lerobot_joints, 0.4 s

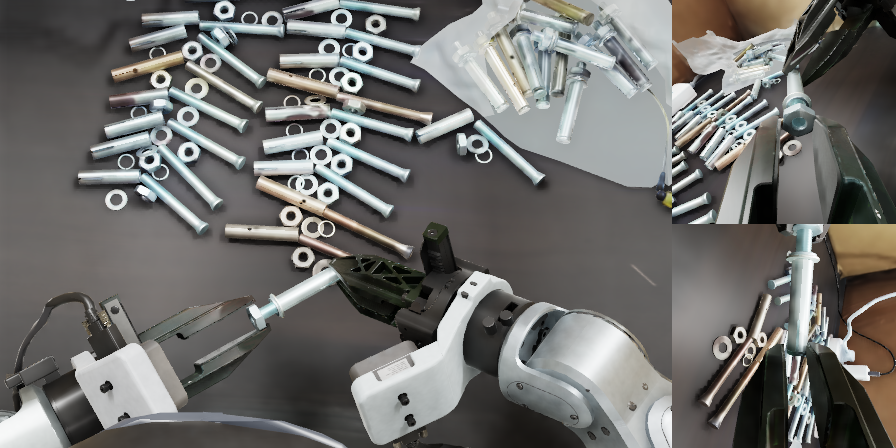R joints -24 -30 17 -7 -40 -30 42, 267 -10 93, 37 80 -47, 48 27 83, 10. L joints 0 50 -26 -16 -15 -18 -17, 229 52 96, 59 -79 -15, -79 -53 -29, 15. Camera 85 -19 759, 31 3 -95, 9 -100 0
{"right_j1.pos": -24.3, "right_j2.pos": -29.6, "right_j3.pos": 17.3, "right_j4.pos": -6.9, "right_j5.pos": -40.0, "right_j6.pos": -29.7, "right_j7.pos": 42.2, "right_grip.pos": 13, "left_j1.pos": 0.4, "left_j2.pos": 49.5, "left_j3.pos": -26.0, "left_j4.pos": -16.0, "left_j5.pos": -14.6, "left_j6.pos": -18.3, "left_j7.pos": -17.2, "left_grip.pos": 19}

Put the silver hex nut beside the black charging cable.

{"right_j1.pos": -24.1, "right_j2.pos": -29.4, "right_j3.pos": 17.3, "right_j4.pos": -7.2, "right_j5.pos": -40.3, "right_j6.pos": -29.0, "right_j7.pos": 42.7, "right_grip.pos": 0, "left_j1.pos": 1.2, "left_j2.pos": 50.1, "left_j3.pos": -22.4, "left_j4.pos": -22.6, "left_j5.pos": -72.5, "left_j6.pos": 8.9, "left_j7.pos": -19.5, "left_grip.pos": 0}
